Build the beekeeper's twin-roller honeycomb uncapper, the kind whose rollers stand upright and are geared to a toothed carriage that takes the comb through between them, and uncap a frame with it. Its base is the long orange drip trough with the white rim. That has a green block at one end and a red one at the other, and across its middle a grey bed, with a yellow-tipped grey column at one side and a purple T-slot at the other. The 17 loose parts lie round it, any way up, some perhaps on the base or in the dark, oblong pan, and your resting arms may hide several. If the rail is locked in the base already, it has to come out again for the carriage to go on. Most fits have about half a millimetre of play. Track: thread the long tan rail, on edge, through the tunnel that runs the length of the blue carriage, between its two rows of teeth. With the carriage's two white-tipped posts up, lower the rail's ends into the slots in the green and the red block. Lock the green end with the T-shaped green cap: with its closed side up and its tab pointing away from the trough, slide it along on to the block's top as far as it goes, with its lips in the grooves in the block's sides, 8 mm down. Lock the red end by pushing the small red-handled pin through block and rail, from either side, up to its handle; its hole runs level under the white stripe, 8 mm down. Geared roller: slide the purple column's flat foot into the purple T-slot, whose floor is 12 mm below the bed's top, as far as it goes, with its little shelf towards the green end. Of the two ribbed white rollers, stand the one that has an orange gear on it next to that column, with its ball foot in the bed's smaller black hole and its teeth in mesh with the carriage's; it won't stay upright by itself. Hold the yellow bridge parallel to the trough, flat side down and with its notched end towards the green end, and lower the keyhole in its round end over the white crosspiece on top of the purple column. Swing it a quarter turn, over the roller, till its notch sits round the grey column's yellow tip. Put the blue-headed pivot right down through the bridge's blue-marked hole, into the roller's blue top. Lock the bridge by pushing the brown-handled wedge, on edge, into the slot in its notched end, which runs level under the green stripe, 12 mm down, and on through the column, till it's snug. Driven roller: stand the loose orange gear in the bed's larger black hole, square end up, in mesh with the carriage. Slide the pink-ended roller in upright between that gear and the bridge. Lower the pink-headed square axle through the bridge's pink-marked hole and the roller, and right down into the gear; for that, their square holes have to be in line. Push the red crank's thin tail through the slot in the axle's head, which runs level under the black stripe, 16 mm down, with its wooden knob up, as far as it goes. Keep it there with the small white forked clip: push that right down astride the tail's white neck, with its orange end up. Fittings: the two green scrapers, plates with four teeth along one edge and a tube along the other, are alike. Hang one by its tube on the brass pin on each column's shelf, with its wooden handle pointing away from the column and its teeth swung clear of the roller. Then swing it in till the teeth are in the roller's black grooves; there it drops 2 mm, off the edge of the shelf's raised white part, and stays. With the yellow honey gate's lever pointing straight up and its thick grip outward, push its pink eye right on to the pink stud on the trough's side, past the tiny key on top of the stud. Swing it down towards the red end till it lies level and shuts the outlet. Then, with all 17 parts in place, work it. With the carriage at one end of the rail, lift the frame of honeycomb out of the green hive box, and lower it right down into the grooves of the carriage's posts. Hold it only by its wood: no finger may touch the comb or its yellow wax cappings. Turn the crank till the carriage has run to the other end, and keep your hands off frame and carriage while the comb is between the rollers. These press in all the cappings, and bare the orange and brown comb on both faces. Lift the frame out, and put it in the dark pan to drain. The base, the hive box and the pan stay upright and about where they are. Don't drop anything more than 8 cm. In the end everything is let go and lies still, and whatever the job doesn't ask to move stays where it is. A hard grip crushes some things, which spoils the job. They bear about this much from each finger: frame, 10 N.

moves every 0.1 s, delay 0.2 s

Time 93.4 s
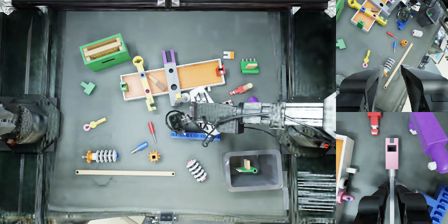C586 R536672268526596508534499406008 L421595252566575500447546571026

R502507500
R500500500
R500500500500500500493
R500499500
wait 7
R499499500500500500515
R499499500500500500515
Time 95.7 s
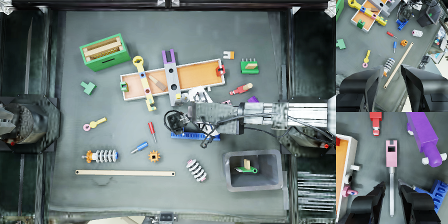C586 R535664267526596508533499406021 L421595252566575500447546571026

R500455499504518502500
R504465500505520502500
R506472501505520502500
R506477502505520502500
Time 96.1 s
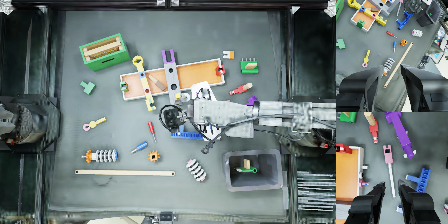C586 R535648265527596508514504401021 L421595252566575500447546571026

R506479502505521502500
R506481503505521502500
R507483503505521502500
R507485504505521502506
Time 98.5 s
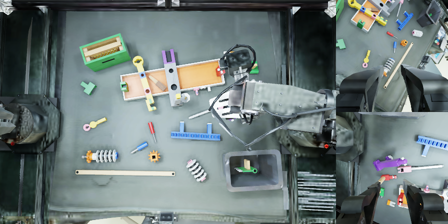C586 R552631261527596503404527491039 L421595252566575500447546571026

R510507505506521499505
R510508506506521499500
R511509505506522498500
R511510505506522498500
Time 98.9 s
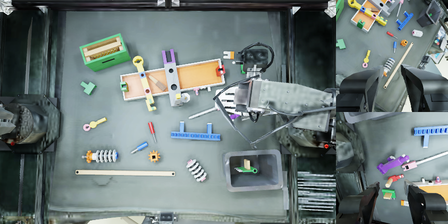C586 R554633261527596502405527517043 L421595252566575500447546571026

R511512506506521498500
R511513506507521499500
R511514506507521499500
R512515506507521498500
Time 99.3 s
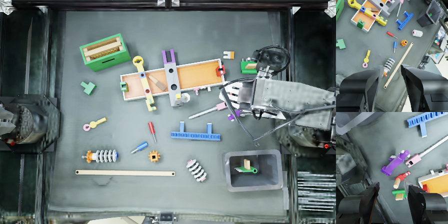C586 R556636261528596502413524543043 L421595252566575500447546571026

R512517507506521498500
R513521507506521498500
R514524507506521498500
R515528506506519498500
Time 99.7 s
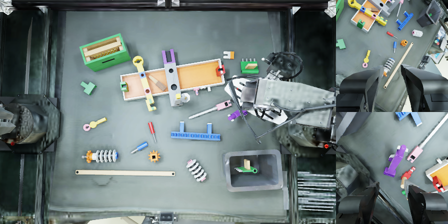C586 R558641262528596502427520566043 L421595252566575500447546571026

R515529505505515498500
R513527505504511498500
R511521504502508497500
R510518504501505497500
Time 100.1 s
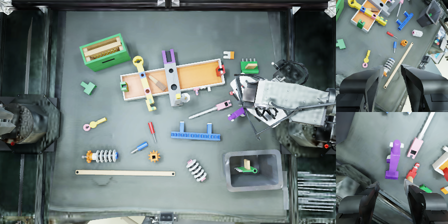C586 R560649263527596502441515579043 L421595252566575500447546571026

R509518503501503497500
R509517503501503497500
R509515503500502497500
R509514503500502496500
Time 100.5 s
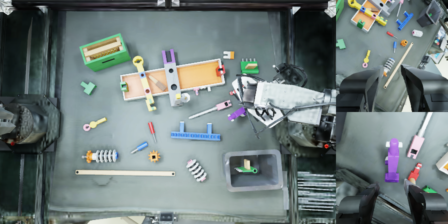C586 R561653263527596502444514582043 L421595252566575500447546571026

R509514503500502496500
R509514503500502496500
R509513503500502497500
R508510503500501497500
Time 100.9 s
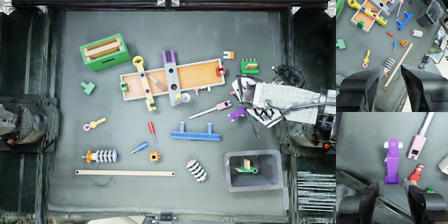C586 R562656263528596502444514582043 L421595252566575500447546571026

R507508502500501497500
R507507502500501496500
R507506502500501496500
R507506502500501496500
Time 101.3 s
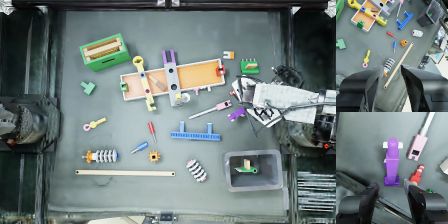C586 R563658264528596502444514582043 L421595252566575500447546571026

R507505502500501496500
R507505502500501496500
R506506502500501497500
R506506502500501497500
R506505502500501497500
R507505502500501496500
R507505502500501496500
R506505502500501497500
R507505502500501497500
R506505502500501497500
R506505502500501497500
R507505502500501496500
R506505502500501497500
R506505502500501497500
R506505502500501497500
R506505502500501497500
R506505502500501497500
R506505502500501497500
R506505502500501497500
R505504502500501497500
R503503502
R502502501
R502501501
R502501501
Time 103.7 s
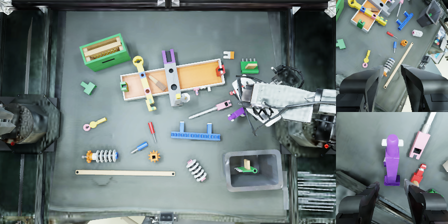C586 R564659264530596502445516582043 L421595252566575500447546571026

R502501500
R502501500
R502501500
hold
R502503500
R504506501
R504507501
R504507501
R504508501
R504507501
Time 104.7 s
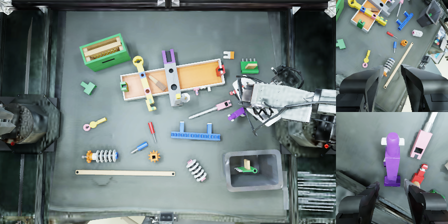C586 R564661264530596502445516582043 L421595252566575500447546571026

R504507501
R505508501
R505507500501501499500
R504507500
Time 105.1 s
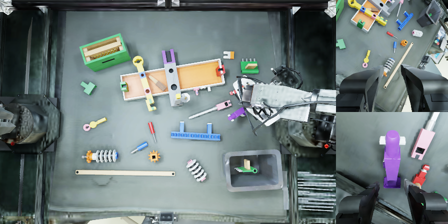C586 R566663264530595502445516582043 L421595252566575500447546571026

R504508500
R504507501
R504507500
R504508500
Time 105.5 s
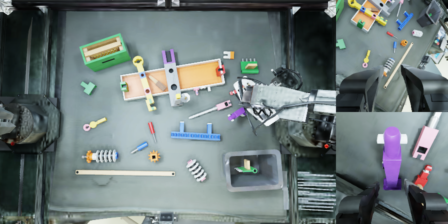C586 R566665265530595502446515583043 L421595252566575500447546571026

R504508500
R504508500
R505508500
R505507500
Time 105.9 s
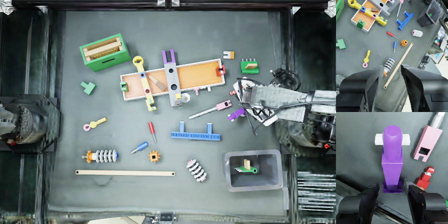C586 R567667265530595502446515583043 L421595252566575500447546571026

R504506501
R503505500
R503505500
R503505500
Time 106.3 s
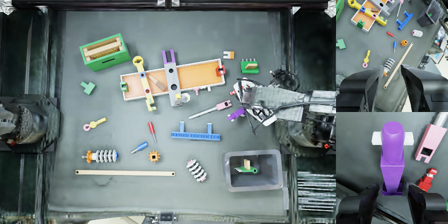C586 R568669265530595502446515583043 L421595252566575500447546571026

R503503500
R503502500
R502501500
R503501500
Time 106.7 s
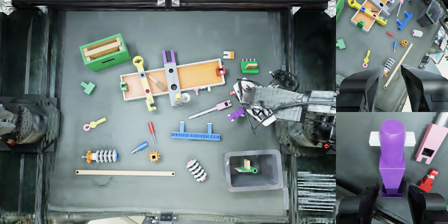C586 R568670265530595502446515583043 L421595252566575500447546571026

R503501500
R503501500
R502501500
R502501500
R502501500
R502501500
R502501500
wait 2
R501500500500500499460
R500500500500500500460
R500500500500500500471
R499500500500499500483
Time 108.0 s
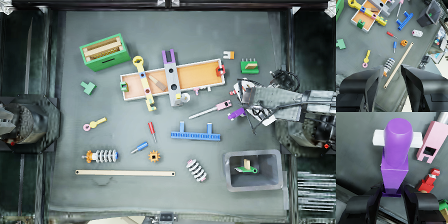C586 R569671265531595502446515583018 L421595252566575500447546571026

R499500500500499500483
R499500500500499500483
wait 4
R499484500
R499469500
R483457502498501506490
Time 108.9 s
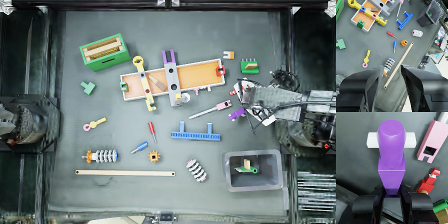C586 R569670265532595502447516583018 L421595252566575500447546571026

R468452503497502511490
R459462505495503514490
R456472506494503515490
R455479507493504515490
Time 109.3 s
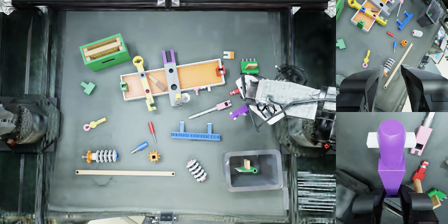C586 R562656265525597498447515583018 L421595252566575500447546571026

R454482509493504514490
R454484511494503514490
R454485512494503515490
R455486514495503515490
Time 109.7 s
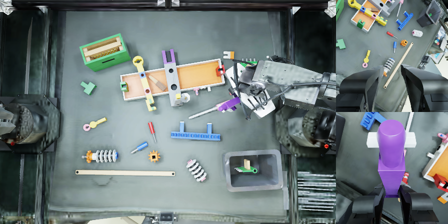C586 R549650268510599489448515584018 L421595252566575500447546571026

R454486517495504516490
R454485518495504516490
R468488513497503511490
R469489515498502511490
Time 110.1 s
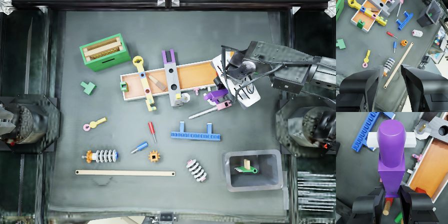C586 R535647273494598482449513585018 L421595252566575500447546571026

R464488518497502513490
R459487523497504516490
R470488517499504512490
R471488519499503512490
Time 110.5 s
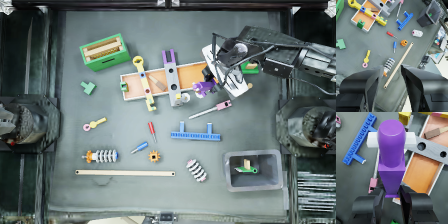C586 R525646278483596477451511586018 L421595252566575500447546571026

R466488523499503513490
R462488530498505515490
R473488522499504512490
R473488523500504512490
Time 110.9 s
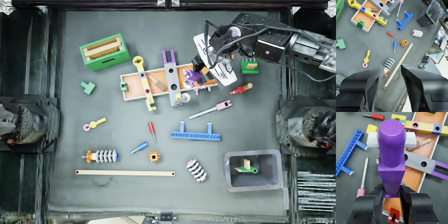C586 R516645285471593476453509588018 L421595252566575500447546571026

R470489528500504513490
R466490534500506515490
R476489526500505511490
R477489526501505511490
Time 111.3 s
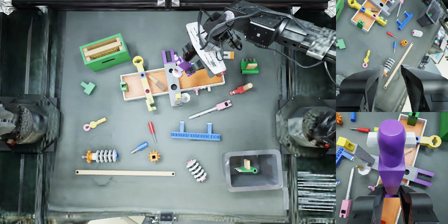C586 R508645293460588475457506590018 L421595252566575500447546571026

R474491531501505513490
R471492538501507514490
R480490529501505511490
R482491529502506510490
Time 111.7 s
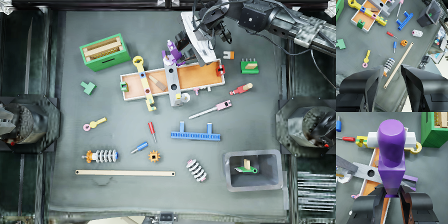C586 R501647302450583477462503593018 L421595252566575500447546571026

R480493533502507512490
R479496541502508513490
R482500544502510513490
R485503543502510512490
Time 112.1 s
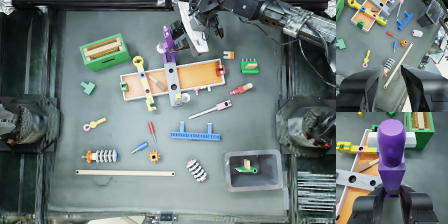C586 R496650312441578480469501595018 L421595252566575500447546571026

R486505541502510511490
R491508527501509509490
R495509514501508507490
R497504505501506505490
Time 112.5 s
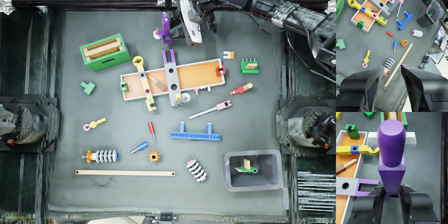C586 R493657324432572486479499598018 L421595252566575500447546571026

R499498496500503503490
R498491491501501503490
R497488493502501502490
R496484495503500503490
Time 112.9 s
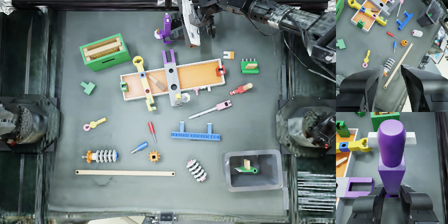C586 R495662323431571488485501599018 L421595252566575500447546571026

R494479494503500504490
R494482496503500503490
R494484497503499503490
R495487499503499503490
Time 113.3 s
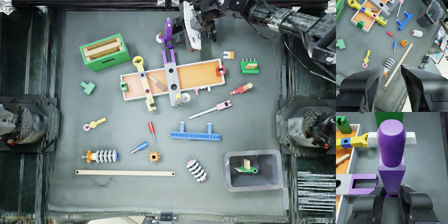C586 R495664321431572488485502599018 L421595252566575500447546571026

R495489499502499502490
R495491499
R495493499501500501490
R495493499
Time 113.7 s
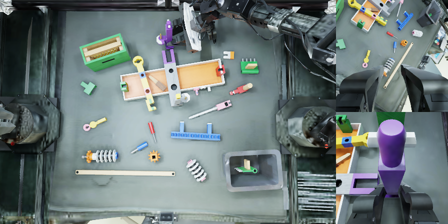C586 R495664321432572488485502599018 L421595252566575500447546571026

R495491500
R494489500502500503490
R494489500502500503490
R494489500502500502490
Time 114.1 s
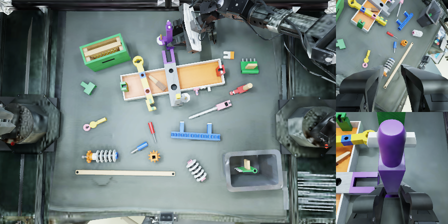C586 R496665321432573488485502599018 L421595252566575500447546571026

R494489500
R494489500502500502490
R494489500502500503490
R494488500502500503490
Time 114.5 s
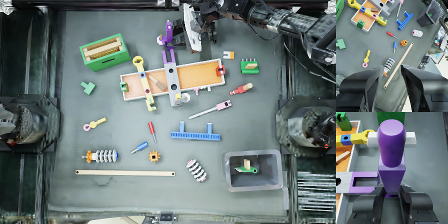C586 R496666321432573488485502599018 L421595252566575500447546571026

R494489499
R495489499502499502490
R494488500502499502490
R495489499502499502490
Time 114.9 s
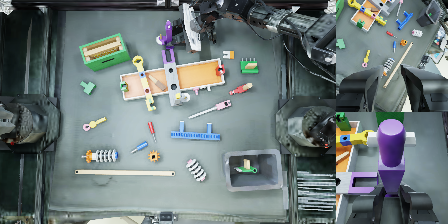C586 R496666321432573489485502599018 L421595252566575500447546571026

R494488500502499503490
R493488500502500503490
R494488500502500503490
R494488500
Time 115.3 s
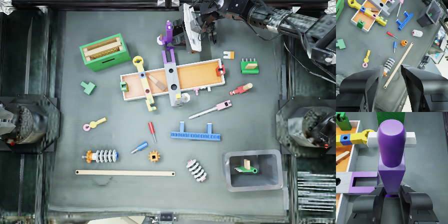C586 R496666321432573489485502599018 L421595252566575500447546571026

R494488500
R494489500
R494489500
R494489500
R494489500
R494489500
R495489500
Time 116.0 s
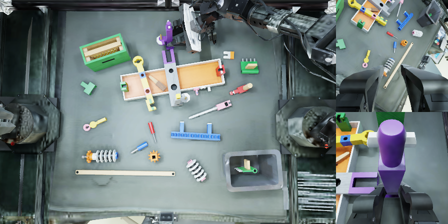C586 R495665321432572489485502599018 L421595252566575500447546571026

R496490500
R498490501
R498490502
R498490502
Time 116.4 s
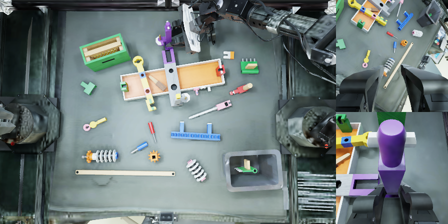C586 R495665320431572489485501599018 L421595252566575500447546571026

R497492502
R496494502
R495495503
R494497502
R495499502
R495501502
R496502502
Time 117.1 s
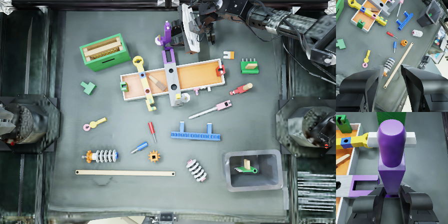C586 R494665320431572489485501599018 L421595252566575500447546571026

R497503502
R497503502
R497502503
R498503502
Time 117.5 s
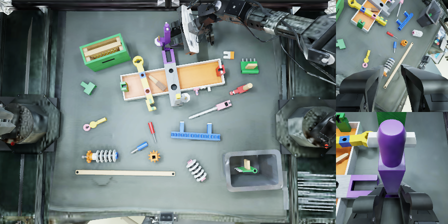C586 R494667320431571489485501599018 L421595252566575500447546571026

R497503502
R498505502
R499507502
R500500500
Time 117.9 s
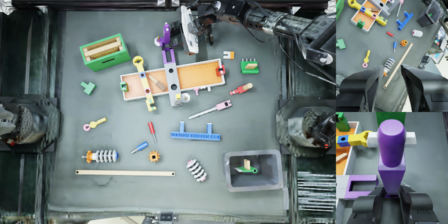C586 R493667321430571489485500599018 L421595252566575500447546571026

R500500500
R500500500
R500499500
R499498500
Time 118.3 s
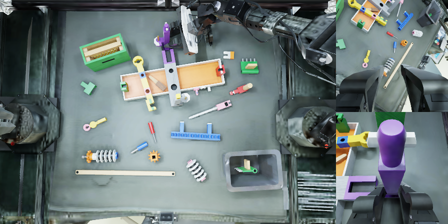C586 R493667321430570489485500599018 L421595252566575500447546571026

R499497500
R499497501
R499497500
R499497500
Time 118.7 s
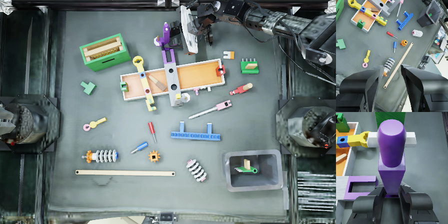C586 R493667321430571489485500599018 L421595252566575500447546571026

R499492500
R499488499
R499483500
R498479500
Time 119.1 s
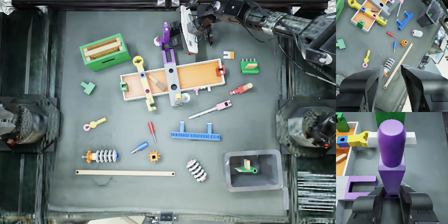C586 R493667321431572489485501599018 L421595252566575500447546571026

R497480501
R496484501
R496487502
R497488502
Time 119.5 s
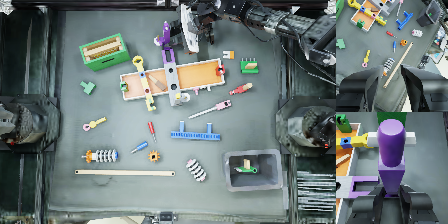C586 R494665320432572489485501599018 L421595252566575500447546571026

R496488502
R496488502
R496488502
R496488502
R496488502
R497490502
R498493502
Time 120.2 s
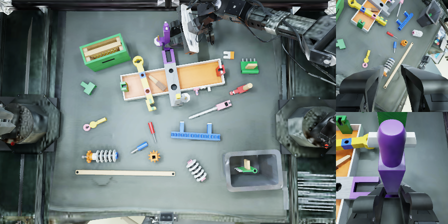C586 R493664320431572489485501599018 L421595252566575500447546571026

R499496501
R499497500
R499497501
R499497501
